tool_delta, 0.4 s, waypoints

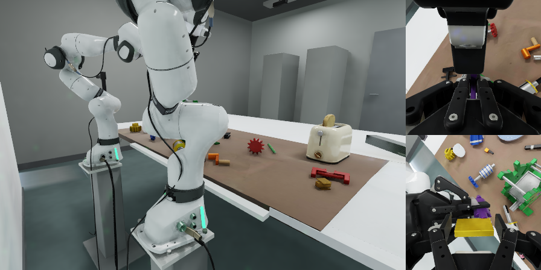R -118 -123 1093, -39 78 49, 88 47 -4, 67. L -126 -66 1118, 75 66 9, -25 41 -88, 9. Camera 327, 0 22 98, 100 0 0

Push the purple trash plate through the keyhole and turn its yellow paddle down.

R498500498500500500499 L500500500500500500492
